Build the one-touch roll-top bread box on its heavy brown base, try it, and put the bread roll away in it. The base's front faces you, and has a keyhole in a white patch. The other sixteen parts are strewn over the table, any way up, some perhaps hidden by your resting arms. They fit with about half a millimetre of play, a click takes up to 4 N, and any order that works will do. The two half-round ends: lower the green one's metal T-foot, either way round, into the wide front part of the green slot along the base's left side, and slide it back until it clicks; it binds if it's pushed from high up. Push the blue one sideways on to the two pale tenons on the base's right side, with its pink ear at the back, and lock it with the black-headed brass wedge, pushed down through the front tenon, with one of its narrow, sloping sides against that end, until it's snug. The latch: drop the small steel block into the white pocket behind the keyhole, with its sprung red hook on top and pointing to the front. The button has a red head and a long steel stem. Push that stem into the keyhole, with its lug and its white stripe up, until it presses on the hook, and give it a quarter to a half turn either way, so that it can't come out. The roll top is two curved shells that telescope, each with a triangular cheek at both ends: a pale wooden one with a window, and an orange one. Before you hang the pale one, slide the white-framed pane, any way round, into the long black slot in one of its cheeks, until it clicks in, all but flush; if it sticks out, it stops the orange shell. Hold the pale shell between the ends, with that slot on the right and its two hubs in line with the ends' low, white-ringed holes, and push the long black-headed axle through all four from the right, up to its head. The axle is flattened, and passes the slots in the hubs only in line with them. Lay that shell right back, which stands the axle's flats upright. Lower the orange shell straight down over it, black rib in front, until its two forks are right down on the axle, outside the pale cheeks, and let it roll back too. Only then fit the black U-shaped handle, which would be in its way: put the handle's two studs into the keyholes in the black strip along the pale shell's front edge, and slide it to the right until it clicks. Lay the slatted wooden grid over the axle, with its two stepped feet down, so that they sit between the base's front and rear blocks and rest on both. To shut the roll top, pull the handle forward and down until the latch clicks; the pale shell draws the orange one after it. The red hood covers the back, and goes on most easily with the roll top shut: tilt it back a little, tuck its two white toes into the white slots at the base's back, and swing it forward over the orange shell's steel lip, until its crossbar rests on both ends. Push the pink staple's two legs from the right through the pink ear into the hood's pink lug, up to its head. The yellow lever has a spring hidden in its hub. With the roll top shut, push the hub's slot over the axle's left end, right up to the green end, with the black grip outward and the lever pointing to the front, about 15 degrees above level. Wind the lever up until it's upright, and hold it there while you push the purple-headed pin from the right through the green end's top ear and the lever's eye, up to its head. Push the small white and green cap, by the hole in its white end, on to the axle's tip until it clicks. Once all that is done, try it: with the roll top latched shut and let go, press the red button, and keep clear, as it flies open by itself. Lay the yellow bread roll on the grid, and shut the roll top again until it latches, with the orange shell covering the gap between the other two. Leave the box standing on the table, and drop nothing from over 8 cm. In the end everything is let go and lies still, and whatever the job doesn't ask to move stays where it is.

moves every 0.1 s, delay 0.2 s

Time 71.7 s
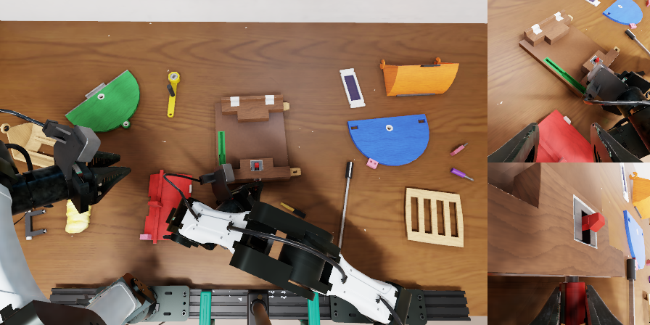C571 R510691300560544567557418503015 L446639296570555545565478427035

R501500500500500500514
R501500500500500500509
R501500500500500500506
R501502499
R501502498
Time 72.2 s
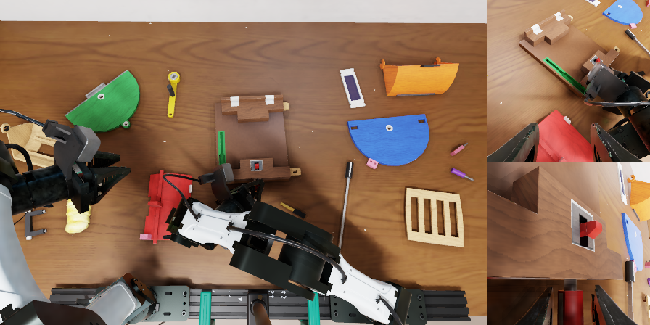C571 R510691301559543568557418502025 L446639296570555545565478427035

R502502498
R501502498
R502502498
R502502498
R502502498
R502501499
hold
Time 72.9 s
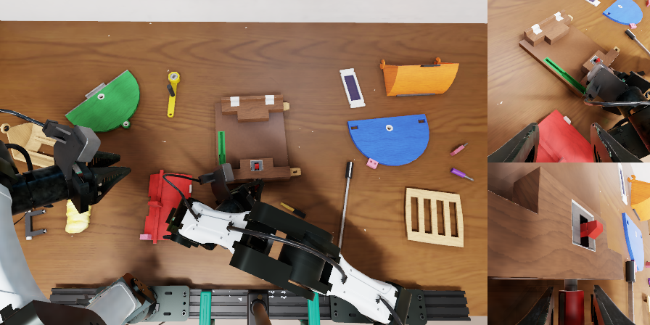C571 R510691301559543568557418502024 L446639296570555545565478427035

hold
hold
hold
R497497495 L491505504496498503500
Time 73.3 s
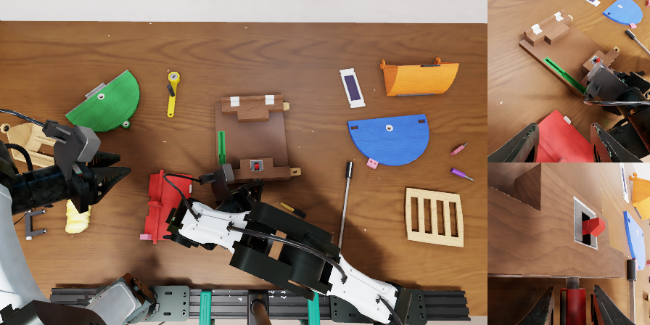C571 R510691301559544568558418502024 L446639296570555545565478427035

R493494490 L481509509491495505500
R487489486498501501500 L478516513485493506500
R481486486498503504500 L478521515480491506500
R490485498492508507500 L481524514477489506518
R503486509487513509500 L483525514476488506518
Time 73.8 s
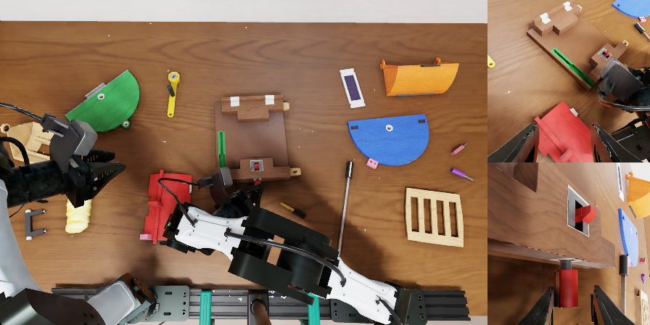C571 R508688297560544567555417505024 L442642298566561543569475432035

R513484515482515509500 L484525514476486506509
R516477519480514511500 L484525515476485507500
R515471520480511513500 L484524516477483507500
R519468523480509513500 L484524517478482508500
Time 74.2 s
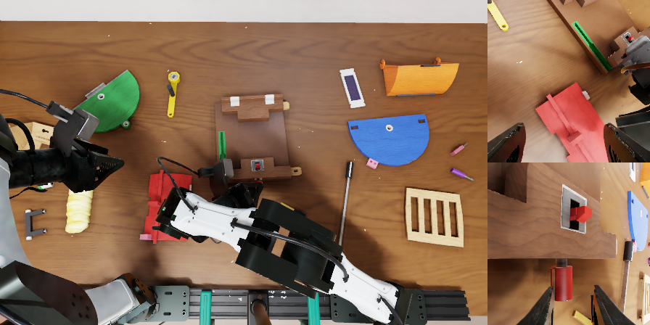C571 R509687298565556552562422508024 L437649303558573535577465446052

R517468520479506515500 L484524518479481509500
R514469516479504517500 L484524519480480509500
R514468515480501519500 L484523519481478510500
R514467515481500522500 L485523520483477511500
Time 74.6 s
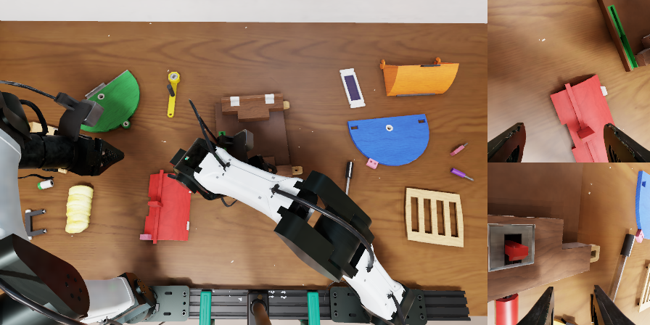C571 R517680306562572530572432513023 L433657308547584527586462466052

R515465515483498524500 L485522521484476511500
R515463515485496525500 L485522522486476512500
R515461514488494527500 L486521523487475512500
R515459514490492528500 L487521523489475512500
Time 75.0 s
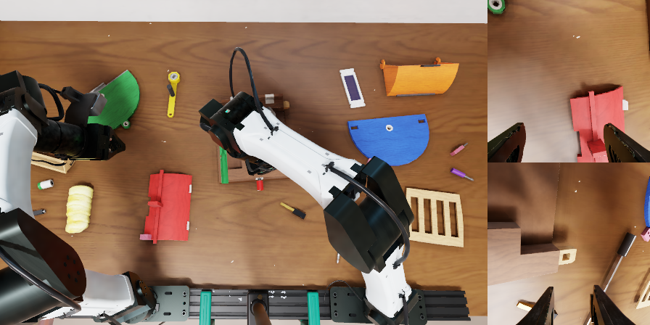C571 R525672311547587512585451520023 L430664315534591522594467490052

R515457513494490528500 L487520524491474513500
R515455512497489529500 L487519524492474513500
R507465507499490522500 L489513517494480510500
R507464506502489522500 L490512518496480510500
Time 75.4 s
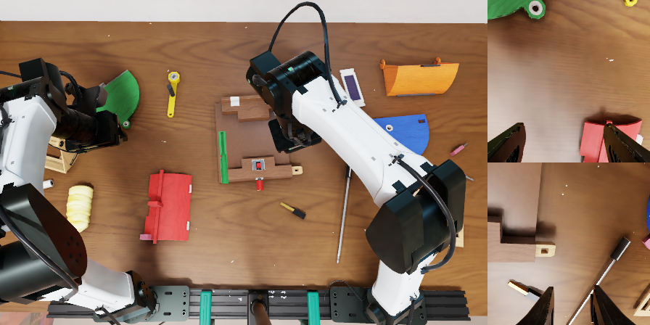C571 R533662316524597503594476526023 L428671322520596518596477514052

R510462506503488522500 L490513522498479511500
R509466504503490519500 L493511520498482510500
R512461505507489519500 L493513518498481510500
R512458504509488521500 L492513521500479511500
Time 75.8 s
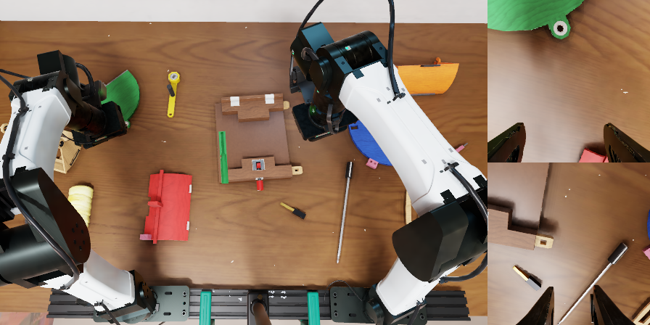C571 R539654318504600503595495531023 L427675327510598518594485532052

R510463502509489518500 L493511520500483510500
R512460501511488518500 L495513519500481510500
R512458500513487519500 L494514523502479511500
R510464500512489516500 L494511519502483510500
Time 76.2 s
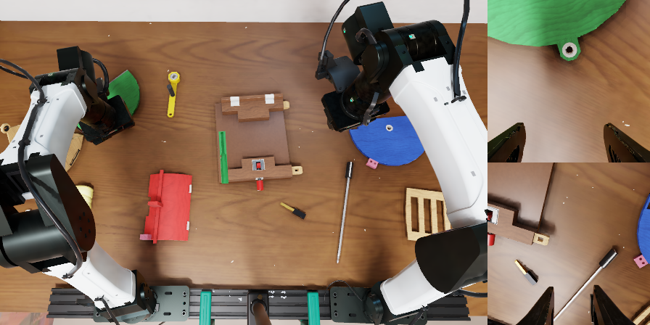C571 R545646319488599508592508537023 L426679332500598517588492547052

R511461497515488515500 L495512517502483509500
R512459495517486516500 L494512519503483509500
R509467496514489513500 L495510516503486508500
R510467493516487513500 L494514512502490507500
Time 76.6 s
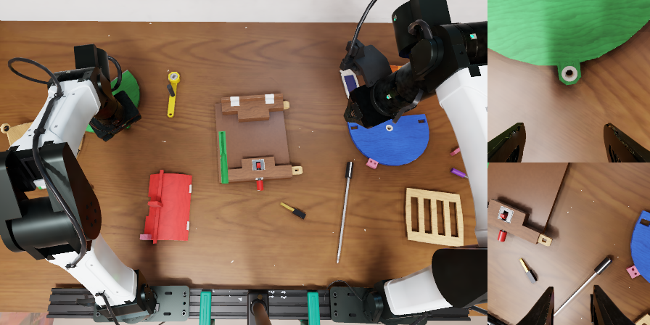C571 R551638319475596515588516544023 L426683336492598518581496558052

R511467491518486513500 L492517511501493506500
R517464488522486513500 L494515507500495505500
R516461486526485513500 L496512502498497504500
R514465482527484512500 L497505502499498504500
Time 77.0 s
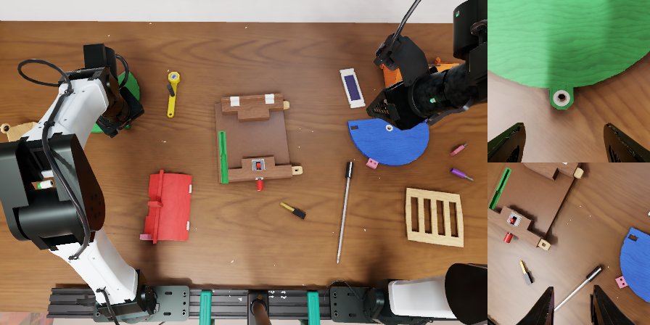C571 R559629318462588528582518554023 L425687341486597521574496567052

R512469481528484511500 L497504502500498504500
R511481477528485510500 L497504502500498504500
R511490475529485511500 L497504502499499504500
R504505475521488512500 L498505500498499504500
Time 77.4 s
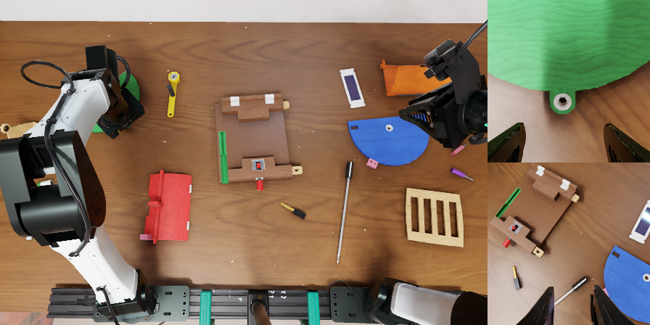C571 R567621313452577542577513563023 L425688341486597520574497568052

R497515480516490512500 L499504501
R492521483511492511500
R493513488509494509500 L499498502
R492509490506496508500 L499497502
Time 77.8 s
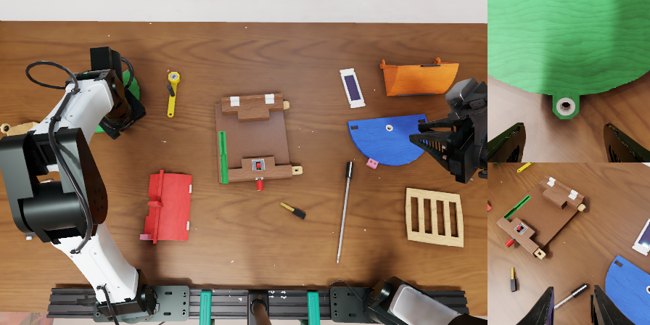C571 R571627304441563550570510570023 L425689341482597519573500569052

R492507492504497507500 L500498502
R492508492502498506500 L500498502
R494506494502499506500 L501499500
R495503495503499505500 L501500500
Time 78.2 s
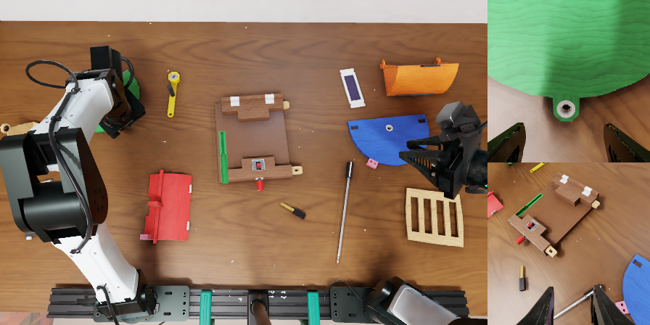C571 R570635300435559548567516572023 L424689341481596519573501569052

R496501497503500505500
R496500497503500504500
R496499497503500504500
R497499498503500504500
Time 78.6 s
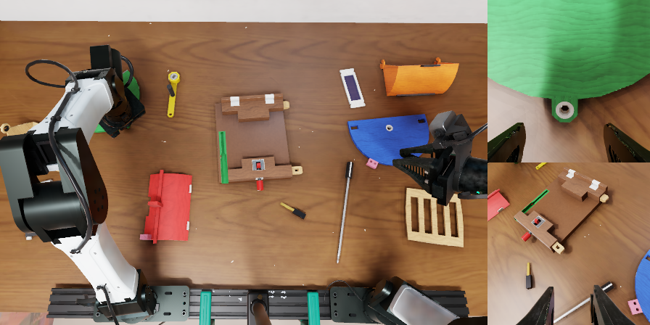C571 R569638298433558546566520572023 L424689342481596519573500569052

R497499498503500504500
R497498499503500504500
R498495500504500503500
R498493501504500503500
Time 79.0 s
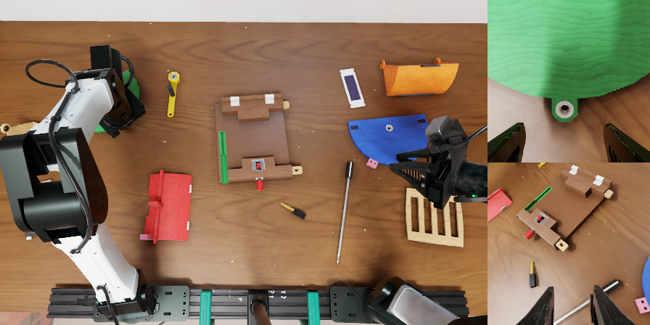C571 R568641297431558544566523572023 L424689342481596519573500569052

R498493501504500503500
R499493502504501503500
R499493501504501503500
R498494501504500502500
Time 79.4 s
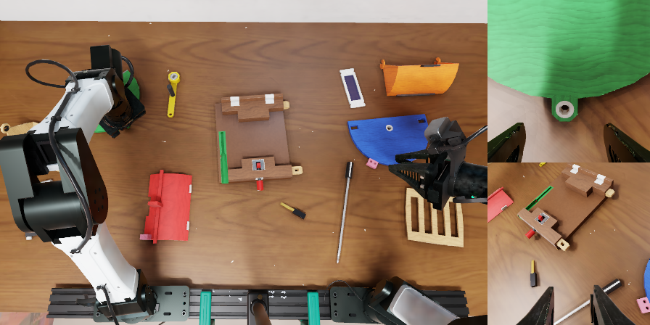C571 R568641297431557544565523572023 L424689342481596519573500569052

R498495501503500501500
R499497500
hold
hold
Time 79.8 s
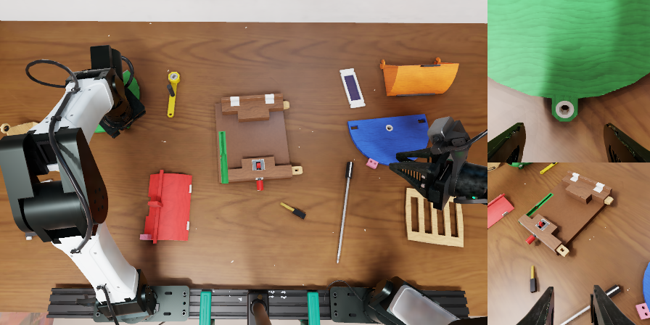C571 R567640297430555546565522573023 L424689341481596519573500569052

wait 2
L498503500
L495506501
L495508501
L495509502
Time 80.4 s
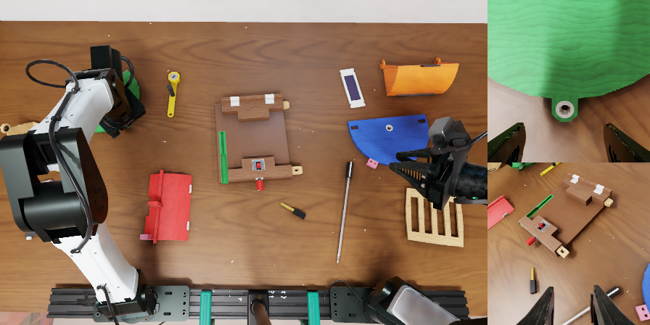C571 R567639297430554547565522573023 L424689341481596519573501569052

L496506502
L496507501
L496508501
L496507500
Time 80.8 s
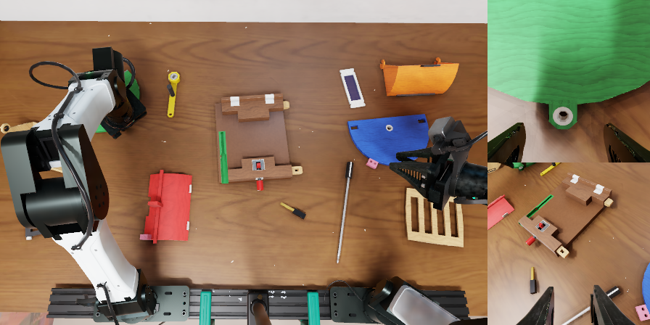C571 R567639297430554547565521573023 L424691342481596519573501569052

L495508499
L495509499
L495508499
L495507498
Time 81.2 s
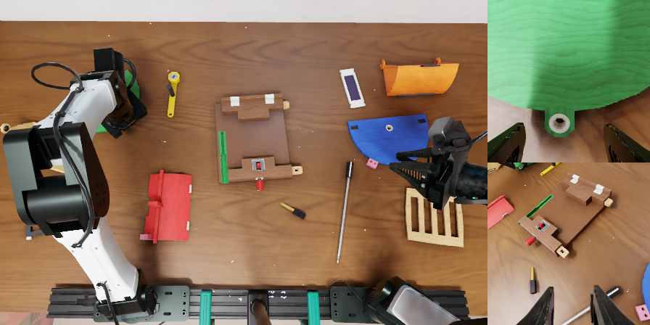C571 R567639297430554547565521573023 L424692343481596519573500569052

L495505497
L495504497
L495503497
L495503497
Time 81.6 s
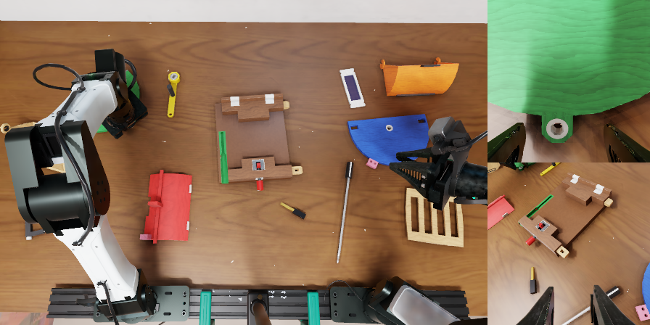C571 R567639297430554547565521573023 L424694343481596519573500569052

L496503496
L497504496
L499503496
L499501498
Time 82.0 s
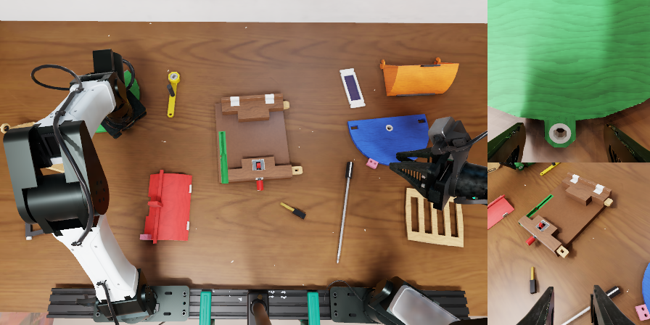C571 R567639297430554547565521573023 L423694343481596520573500569052

hold
hold
L500499500501500500460
L500499500501500500460
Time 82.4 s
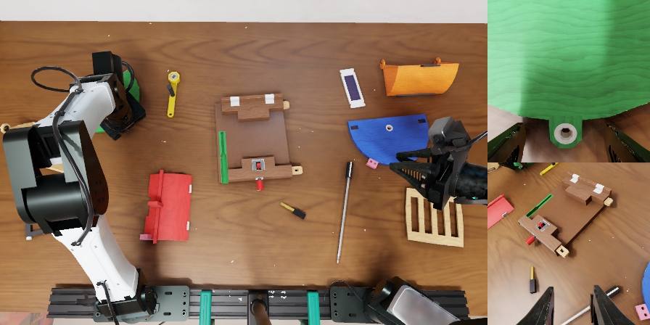C571 R567640297430554547565521573023 L423695342482596519573500568052

L500499500501500500479
L500499499500500500490
L500499499500500500490
L500499499500500500490
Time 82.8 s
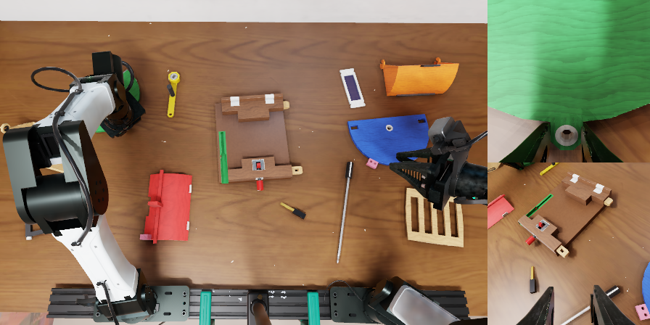C571 R567640297430554547565521573023 L423695343482596520573500568020

L500493499
L500488499
L500474499
L500459500
L500461506504499501490
L498466515508499501490
L497471518509499502490
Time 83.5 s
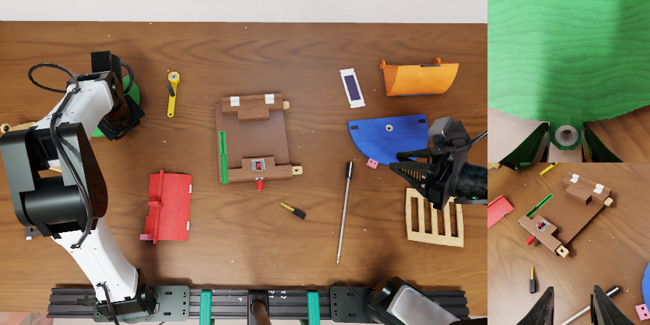C571 R567640297430554547565521573023 L424693338483598513573504568020

L497472518509499502490
L497472517509499502490
L497472517508499502490
L497475515507499502490
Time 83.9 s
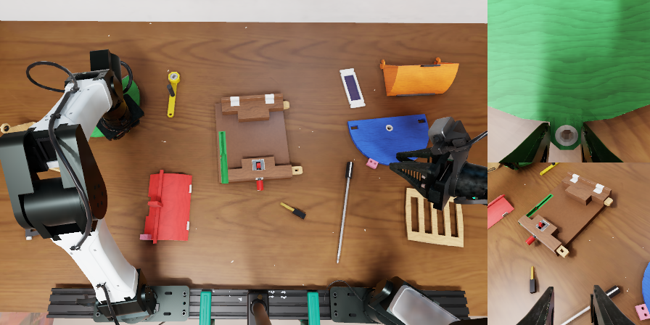C571 R567640297430554547565521573023 L424691338483598513573504568020

L498484510505499501490
L499495502
L499502499
L499503499
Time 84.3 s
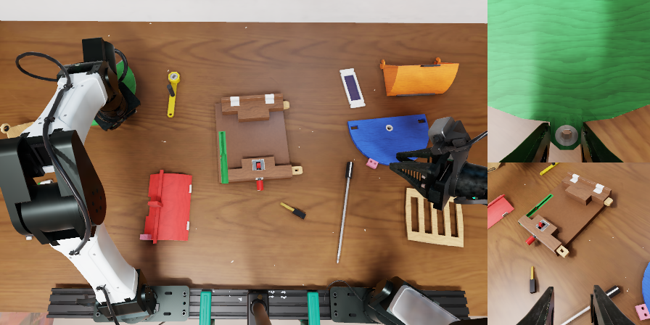C571 R567640297430554547565521573023 L423684343482596520573499568020

L499503499
L499502499
L499503499
L499503499
L499503499
L500503499
L499502499
L499502499
L508486497500500497490
L516469494501499493490
L528459494504496486490
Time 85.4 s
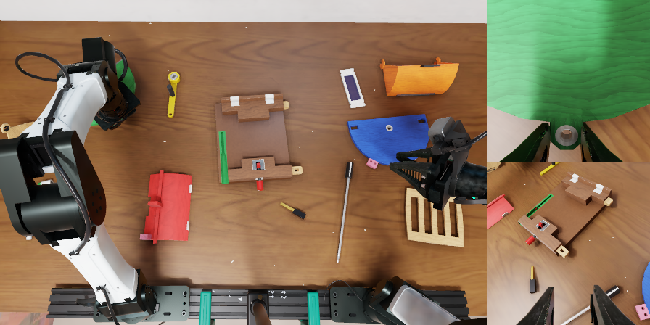C571 R567640297430554547565521573023 L423684342482596519573500569020

L538450499509494480490
L545454499509493476490
L550463496507492473490
L540478498504495479490
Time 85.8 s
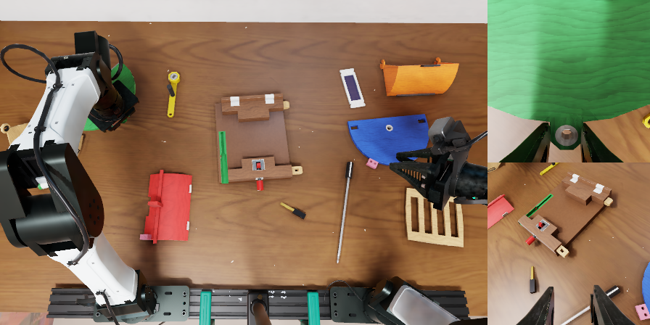C571 R567640297430554547565521573023 L427677338490598516569496572020

L542480496503495478490
L546479493502495476490
L551474489501494473490
L554473487501494471490
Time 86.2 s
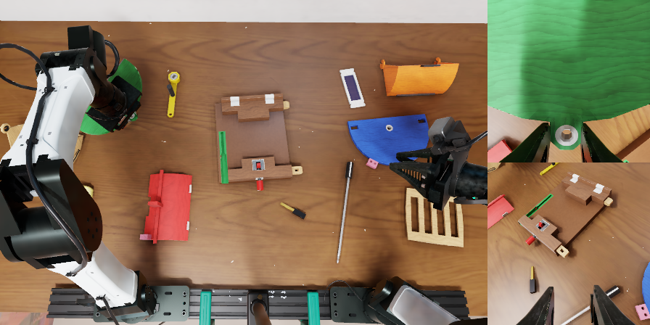C571 R567640297430554547565521573023 L437669335509598519558480579020

L554476484498494470490
L554480481496494470490
L554483479494494469490
L553482478493494469490
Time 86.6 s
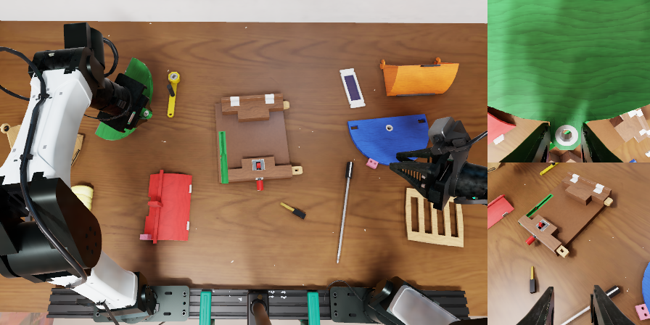C571 R567640297430554547565521573023 L448661333529593521544467583020

L551480477492495469490
L550478477491495469490
L549477477490496468490
L548477477489496468490
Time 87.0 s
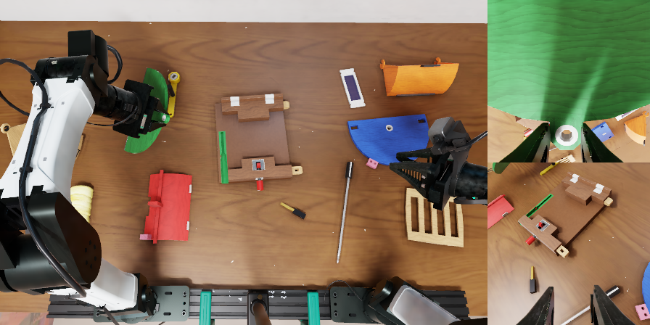C571 R567640297430554547565521573023 L458658328547586520530463588020

L546477476488497468490
L544477476487497468490
L541476477487497468490
L540476477487498468490
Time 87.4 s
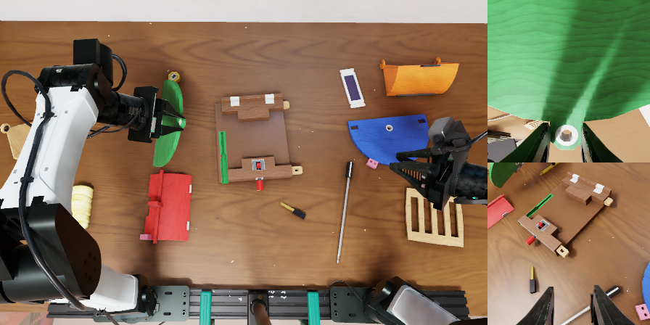C571 R567640297430554547565521573023 L469653323567572516512467594020

L538476478486499469490
L536477478485499468490
L533481479485500468490
L530484478484500468490
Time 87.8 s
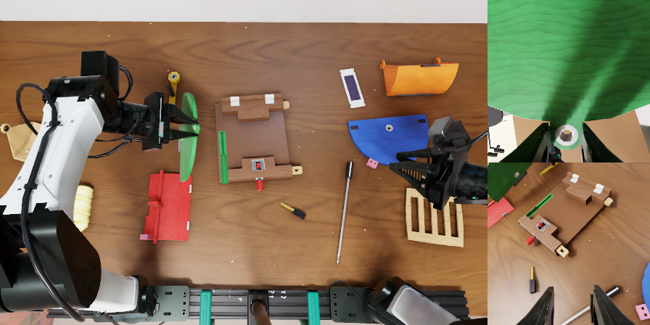C571 R567640297430554547565521573023 L477649318582557512501478598020

L526492481486501472490
L521496483488502476490
L518498485490503479490
L515498488492503482490
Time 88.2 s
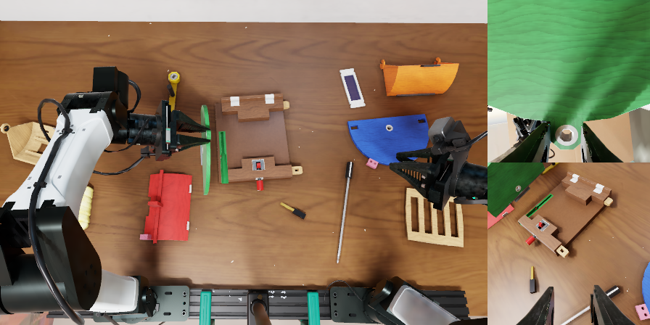C571 R567640297430554547565521573023 L483649314591540509494490599020

L513501490493503486490
L511504491493503488490
L510507492494503489490
L510508492494502490490
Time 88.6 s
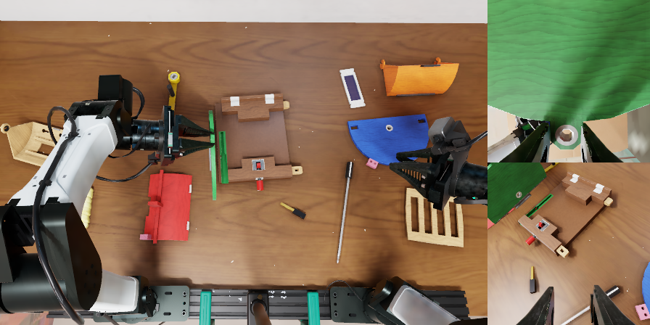C571 R567640297430554547565521573023 L485649313594533508494494600020

L510507492495502490490
L509505491493503490490
L509502490493503490490
L509500492495503490490
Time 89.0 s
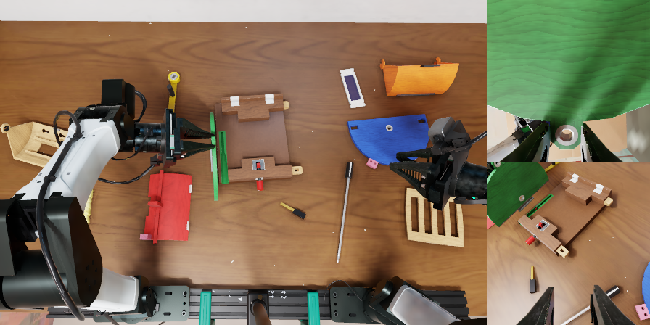C571 R567640297430554547565521573023 L485653313594532509493494600020

L509497492497503491490
L509497492496503491490
L509497492496503491490
L509497492497503491490
L508498493497503491490
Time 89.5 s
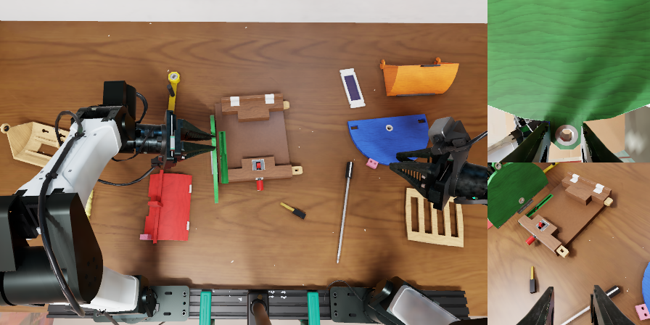C571 R567640297430554547565521573023 L485654313595531508493497600020

L505497495498502493490
L503496498500501495490
L502496498
L501498499
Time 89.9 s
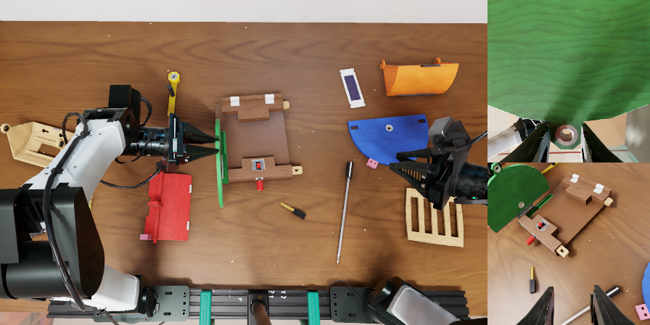C571 R567640297430554547565521573023 L487654311597526505495500600020

hold
hold
hold
hold
